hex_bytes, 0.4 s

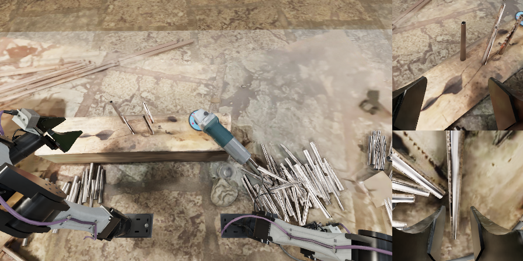R 437 956 -52, 47 86 20, 39 0 -92, 34. L -442 602 301, 56 21 80, 82 0 -57, 86. Camera 808, -1 91 42, 100 1 0

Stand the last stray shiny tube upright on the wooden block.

7FA8077FC7FD7F57F8FFF800800800800800800000
